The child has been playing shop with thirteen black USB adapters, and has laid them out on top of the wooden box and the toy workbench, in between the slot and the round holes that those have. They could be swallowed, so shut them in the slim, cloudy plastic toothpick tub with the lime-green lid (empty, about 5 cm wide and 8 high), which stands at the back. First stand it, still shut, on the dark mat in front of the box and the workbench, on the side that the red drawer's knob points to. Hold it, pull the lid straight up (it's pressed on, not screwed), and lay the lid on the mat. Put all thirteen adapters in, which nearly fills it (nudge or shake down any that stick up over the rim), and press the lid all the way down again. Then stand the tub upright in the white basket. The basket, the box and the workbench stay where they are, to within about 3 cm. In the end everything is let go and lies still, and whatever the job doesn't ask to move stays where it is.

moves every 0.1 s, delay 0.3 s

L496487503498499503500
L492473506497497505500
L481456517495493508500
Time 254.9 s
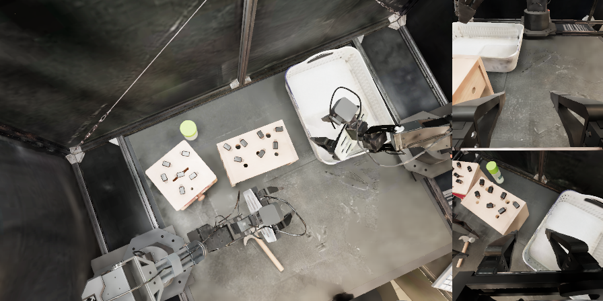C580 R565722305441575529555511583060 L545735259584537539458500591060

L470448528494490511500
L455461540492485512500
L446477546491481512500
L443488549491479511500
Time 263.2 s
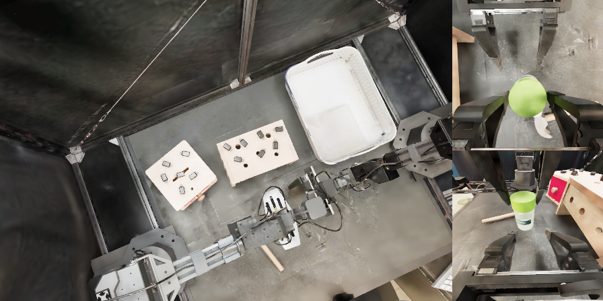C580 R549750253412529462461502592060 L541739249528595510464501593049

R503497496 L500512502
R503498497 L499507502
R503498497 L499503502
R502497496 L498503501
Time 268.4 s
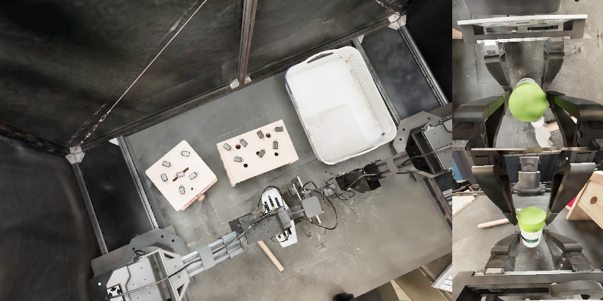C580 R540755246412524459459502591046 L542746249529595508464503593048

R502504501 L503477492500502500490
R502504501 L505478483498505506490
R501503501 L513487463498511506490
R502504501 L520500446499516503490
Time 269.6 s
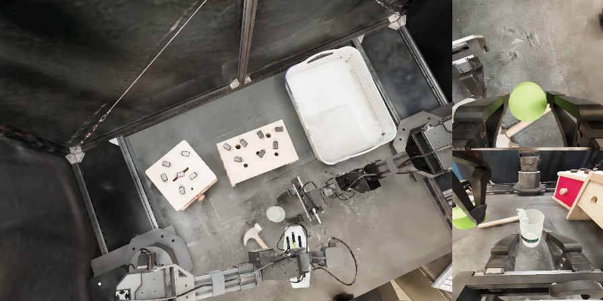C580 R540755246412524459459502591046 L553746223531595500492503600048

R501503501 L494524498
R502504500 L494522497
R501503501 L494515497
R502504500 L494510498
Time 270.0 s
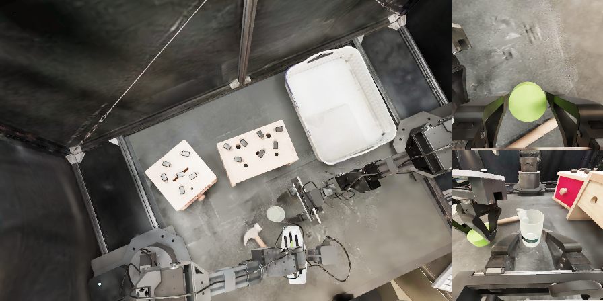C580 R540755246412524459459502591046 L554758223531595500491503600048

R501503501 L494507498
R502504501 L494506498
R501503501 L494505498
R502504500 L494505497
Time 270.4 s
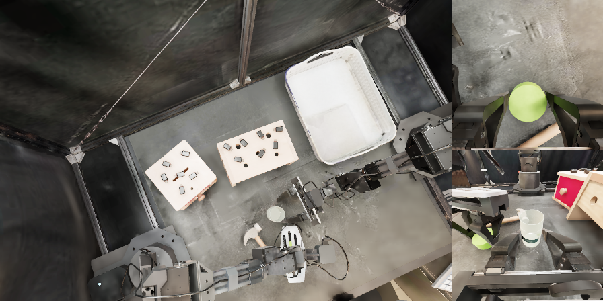C580 R540755246412524459459502591046 L554762223531595500491503600048

R501503501 L496504498
R501503501 L497502499
R501503501 L498501499
R502503501
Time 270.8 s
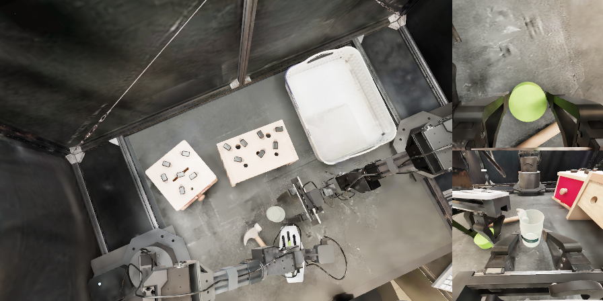C580 R540755246412524459459502591046 L553763223530595500491503600048

R502503501
R502503501
R502503501 L500500500500500500514
R502503501 L500500500500500500512
R502503501 L500500500500501500511
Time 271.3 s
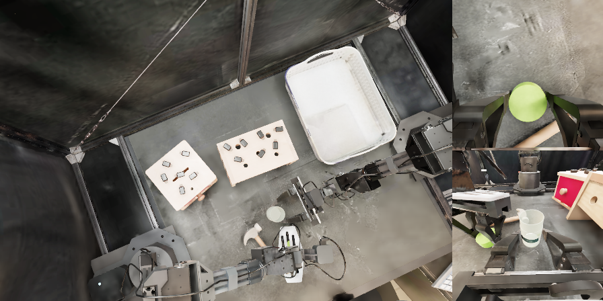C580 R540755246412524459459502591046 L553763222529596500491503600048

R502503501
R502503501
R502503501
R502503501
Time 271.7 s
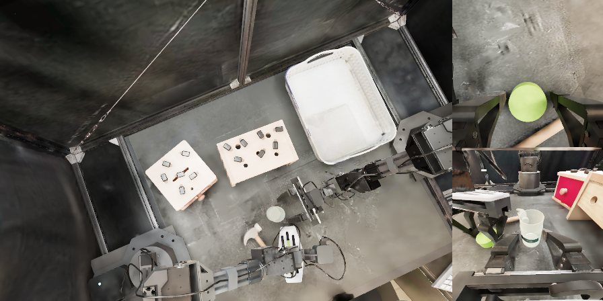C580 R540755246412524459459502591046 L553763222529596500492503600059

R502503501 L501483500
R502503501 L502467501500500499500
R502503501 L505448501
R502503501 L507437502500499496500
R502503501 L503435510500496498500
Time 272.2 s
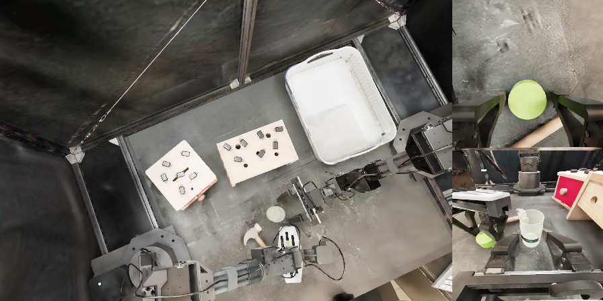C580 R540755246412524459459502591046 L551762222527596499492503600059

R502503501 L500435518500493499500
R502503501 L493437537499485501472
R502503501 L486439553498478502472
R502503501 L481449566497474504483
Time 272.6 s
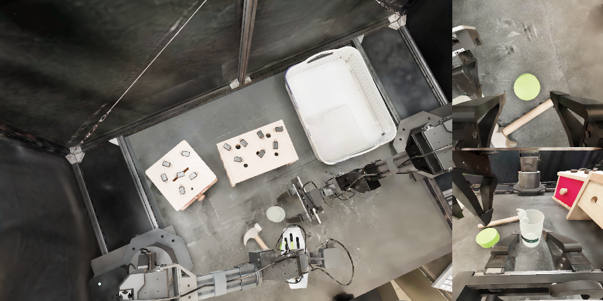C580 R540755246412524459459502591046 L551745223527596499491504600059

R502503501 L479457572498473504500
R502503501 L476471575498473505500
R502503501 L475483577498474505500
R502503501 L474493578497474506500
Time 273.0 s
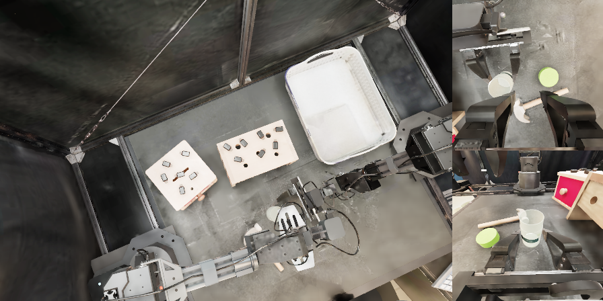C580 R540755246412524459459502591046 L545728240521598502467505594032

R502503501 L474496578497474506500
R502503501 L474497577497474506500
R502503501 L474497576498475506500
R502503501 L480503560499480504500
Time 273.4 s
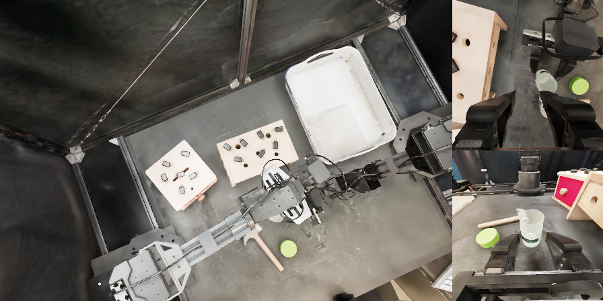C580 R540755246412524459459502591046 L535723269511599503437504577032

R502503501 L485510546499485503500
R502503501 L493515524500492501500
R502503501 L496518510500496501500
R502503501 L500514504
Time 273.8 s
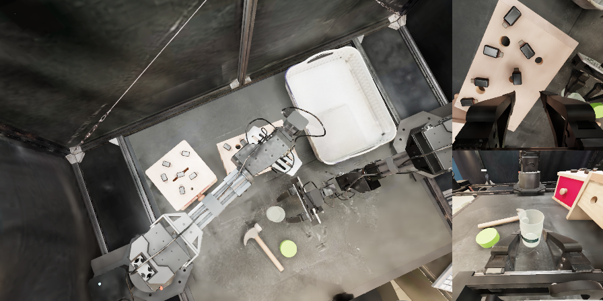C580 R540755246412524459459502591046 L527725288504600502421502561032

R502503501 L500512502500499500500
R502503501 L500506502
R502503501 L499502502
R502503501 L499500502
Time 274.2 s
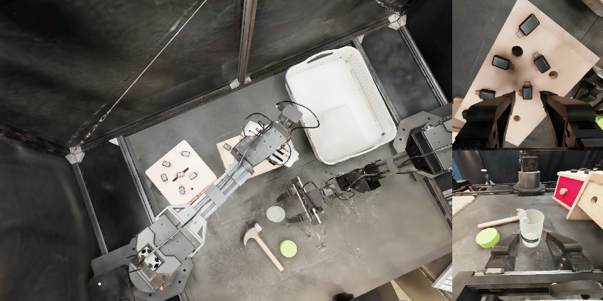C580 R540755246412524459459502591046 L526731292503600502418501558032

R502503501
R502503501 L499499502
R502503501 L499499502
R502503501
R502503501
R502503501
R502503501
R502503501
R502503501
R502503501
R502503501
R502503501 L500499500501500500469
R502503501 L500499500501500500469
R502503501 L500499500501500500483
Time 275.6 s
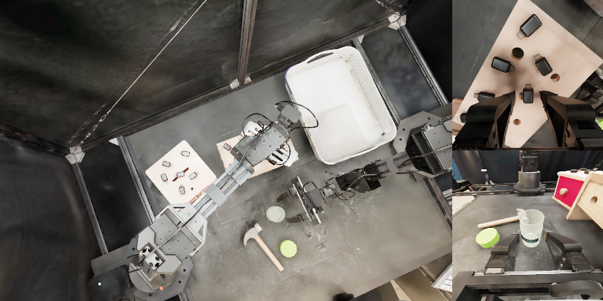C580 R540755246412524459459502591046 L526732292503600502418501557032

R502503501 L500500499500501500488
R502503501 L500500499500501500488
R502503501 L500500499500501500488
R502503501 L501486497
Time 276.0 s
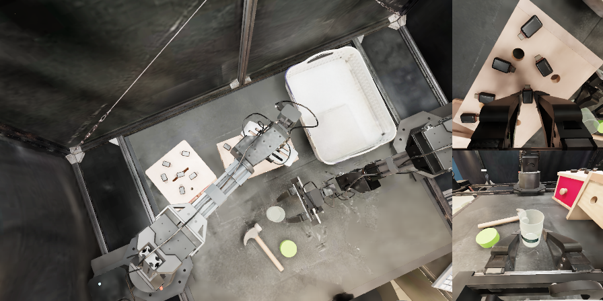C580 R540755246412524459459503591046 L526732292503600502418501557013

R502503501 L501472496
R502503501 L508470475502509498490
R502503501 L515474456504517495490
R502503501 L522486438505524494490
R502503501 L524499431505526494490
R502503501 L520509436504525495490
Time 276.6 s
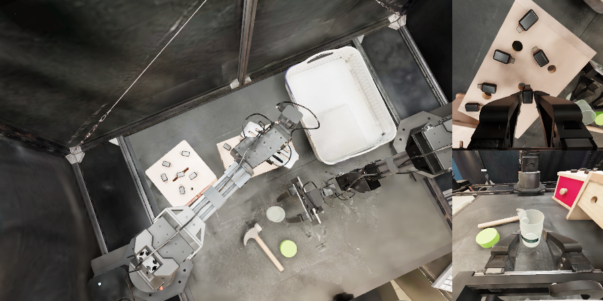C580 R540755246412524459459503591046 L526727288503600502420501560013

R502503501 L517513443504522495490
R502503501 L515519449503520495490
R502503501 L514522452503520496490
R502503501 L511523464502515497490
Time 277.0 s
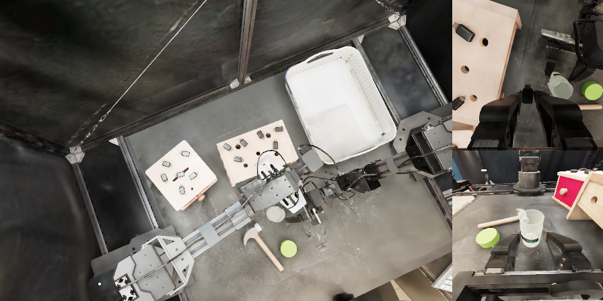C580 R540755246412524459459503591046 L534727266510599505442502581013

R502503501 L508521475502510498490
R502503501 L504520488501505498490
R502503501 L502521495500503499490
R502503501 L501520497
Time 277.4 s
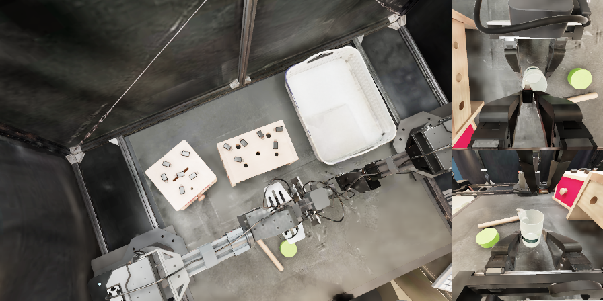C580 R540755246412524459459503591046 L539735251515599505460501591013

R502503501 L500521498
R502503501 L500515498
R502503501 L500510498
R502503501 L500506498
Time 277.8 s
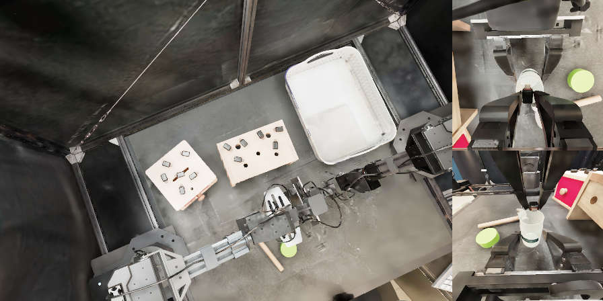C580 R540755246412524459459503591046 L540741250518598506462501593013

R502503501 L500506498
R502503501 L500506498
R502503501 L499504499
R502503501
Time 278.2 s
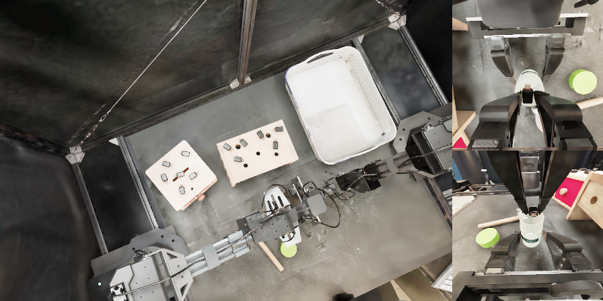C580 R540755246412524459459503591046 L540743249517598506462501593014

R502503501
R502503501
R502503501
R502503501
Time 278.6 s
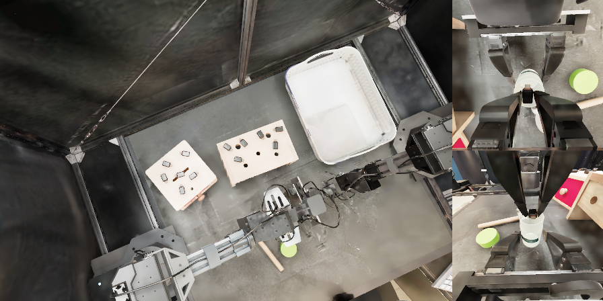C580 R540755246412524459459503591046 L540744249517598505463501593014

R502503501
R502503501 L501500500501500500514
R502503501
R502503501
R502503501 L500500499500500500492
R502503501 L500500499500500500491
R502503501 L500500500500499500495
R502503501
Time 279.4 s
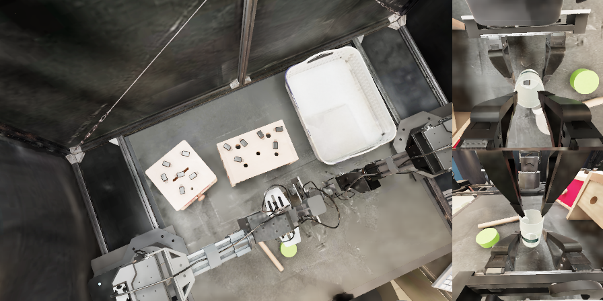C580 R540755246412524459459503591046 L540744249516598506463501593024

R502503501
R502503501
R502503501 L500483502
R502503501 L501467504
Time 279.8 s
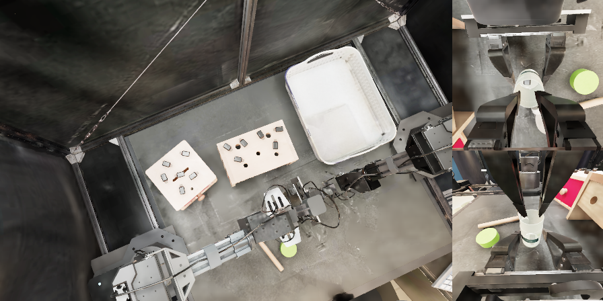C580 R540755246412524459459503591046 L540744249516598506463501593018

R502503501 L502456519499488499500
R502503501 L501451534499476498500
R502503501 L498455548498467499514
R502503501 L498460554498465500514
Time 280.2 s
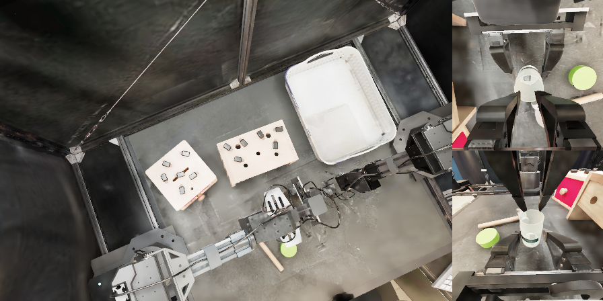C580 R540755246412524459459503591046 L539740249513599505461501592018

R502503501 L497471556497464501508
R502503501 L497477557497465501500
R502503501 L496483559497465501500
R502503501 L496487561497464501500
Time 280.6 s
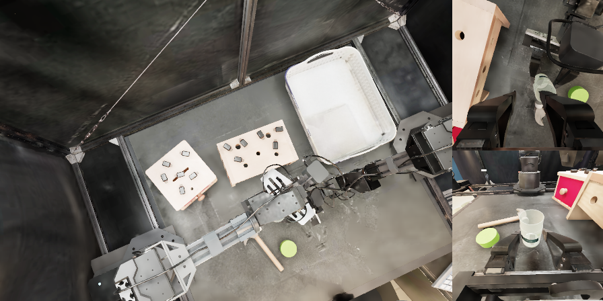C580 R540755246412524459459503591046 L538727263510599506430503571030

R502503501 L495491561497464501500
R502503501 L495493560497464501500
R502503501 L496502547498473500500
R502503501 L497510535499482500500
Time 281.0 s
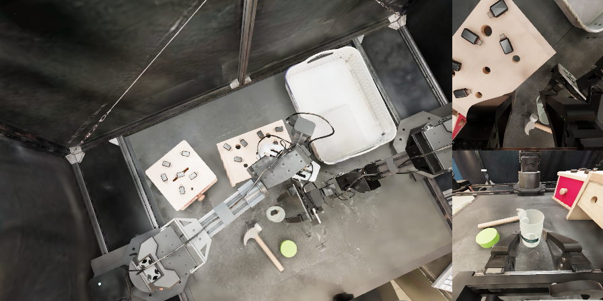C580 R540755246412524459459503591046 L537724282504600505406502533031

R502503501 L498514518500492499500
R502503501 L498515508500497500500
R502503501 L499510503
R502503501 L500509502
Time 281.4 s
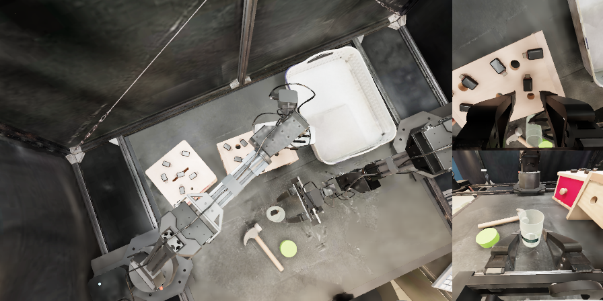C580 R540755246412524459459503591046 L535728296501600503400500504031

R502503501 L499503502
R502503501 L498499502
R502503501 L498498501
R502503501 L498498501
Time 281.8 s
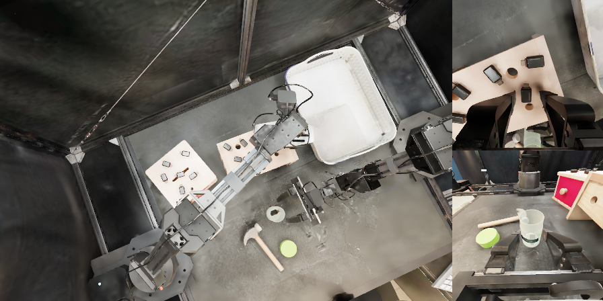C580 R540755246412524459459503591046 L536732297500600503400500503031

R502503501 L498499501
R502503501 L498498501
R502503501 L498498501
R502503501 L498498501
R502503501 L497498502
R502503501 L497498502501499499469
R502503501 L498498501501499499469
R502503501 L496498501500499500483
R502503501 L496498501500499500487
R502503501 L496499501500499500487
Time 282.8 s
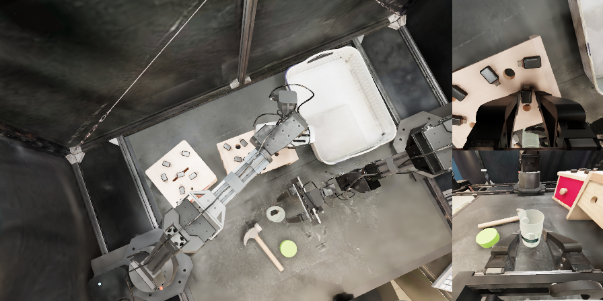C580 R540755246412524459459503591046 L537732297502600503400502503016

R502503501 L496499501500499500487
R502503501 L496483498
R502503501 L496469495
R502503501 L498468480502512499490
R502503501 L502471467505525496490
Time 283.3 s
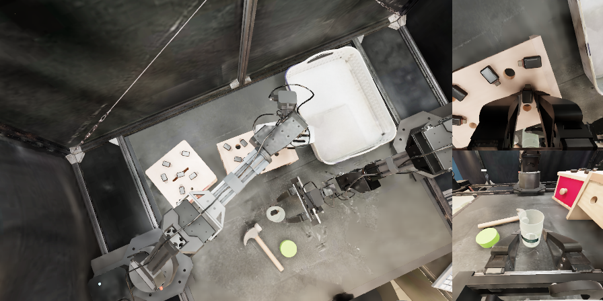C580 R540755246412524459459503591046 L537732297502600503400501502014

R502503501 L505478452506533495490
R502503501 L507485444506535495490
R502503501 L506491444506535495490
R502503501 L504495446505534495490
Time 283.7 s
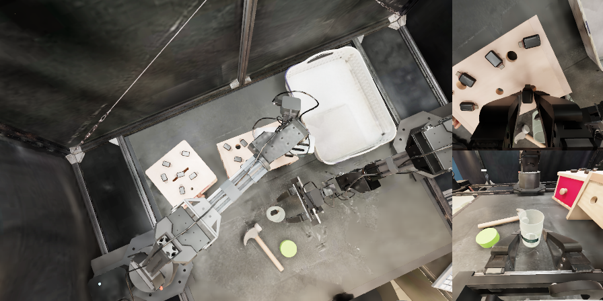C580 R540755246412524459459503591046 L536727287502600503403501525014

R502503501 L503501447505534496490
R502503501 L503505448505534496490
R502503501 L504512448505535496490
R502503501 L504516450505535495490
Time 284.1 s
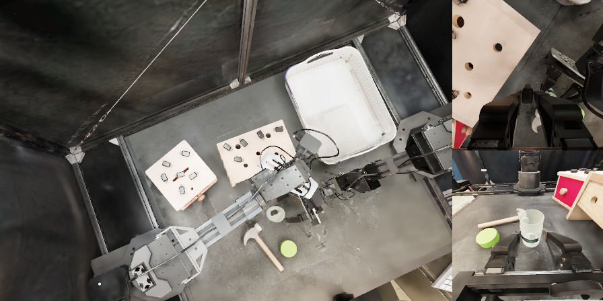C580 R540755246412524459459503591046 L538728270507600505420503560014

R502503501 L503517462504527496490
R502503501 L503517472503519496490
R502503501 L502518487502509497490
R502503501 L502517495501504498490
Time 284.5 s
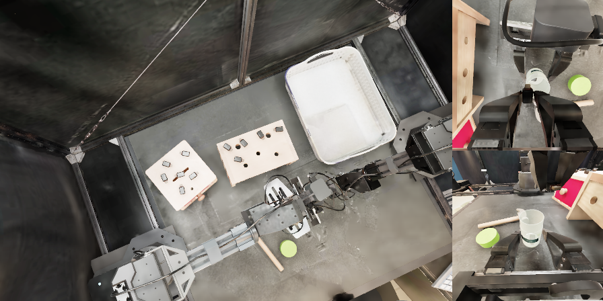C580 R540755246412524459459503591046 L539734253513599505452501588014

R502503501 L502515500
R502503501 L501516500
R502503501 L501511499
R502503501 L501505500
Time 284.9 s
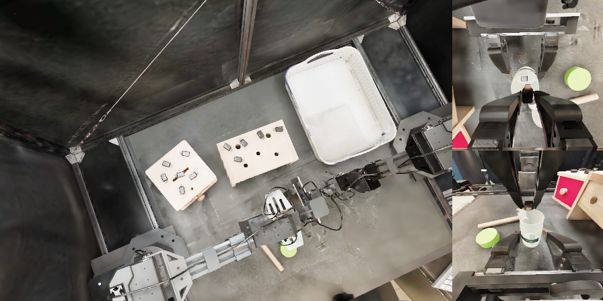C580 R540755246412524459459503591046 L540741248516599506462501592014

R502503501 L501502500
R502503501
R502503501
R502503501
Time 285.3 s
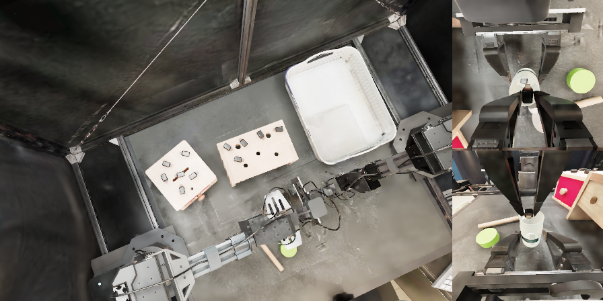C580 R540755246412524459459503591046 L540744248516599506462501593014

R502503501
R502503501
R502503501
R502503501 L500499500500500500514
R502503501
R502503501
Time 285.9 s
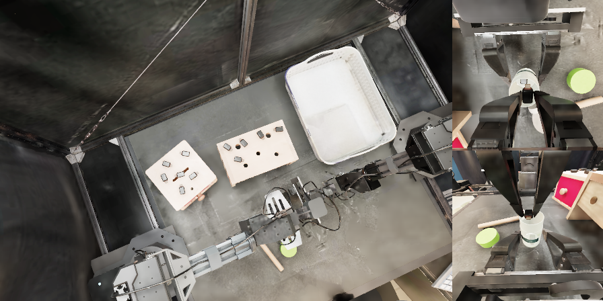C580 R540755246412524459459503591046 L540744247516599506463501593014

R502503501 L501499498500500499493
R502503501 L501499497499500499492
R502503501 L501500497500500500495
R502503501
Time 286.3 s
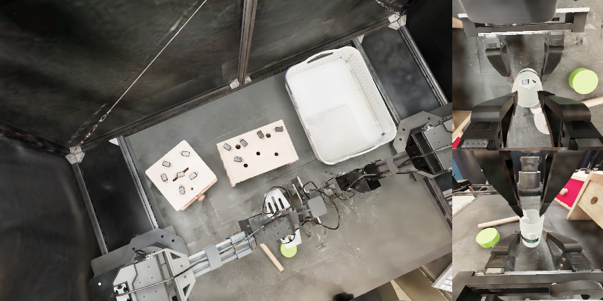C580 R540755246412524459458502591046 L540744248516599506462501593023

R502503501
R502503501
R502503501 L500484501
R502503501 L501468503
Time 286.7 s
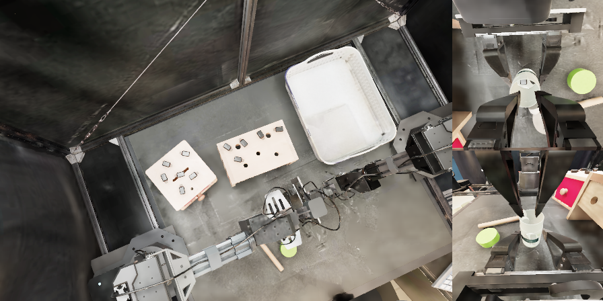C580 R540755246412524459458502591046 L540744248516599506463501593018

R502503501 L503454522500503499500
R502503501 L504447541500505499500
R502503501 L501450562500506501514
R502503501 L498458573500506503514
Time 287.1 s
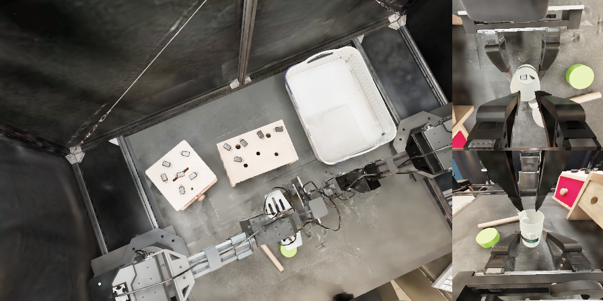C580 R540755246412524459458502591046 L539740247513599504464501593018

R502503501 L498472578500506503508
R502503501 L499481579500506503500
R502503501 L498488581500507503500
R502503501 L498492582500507504500
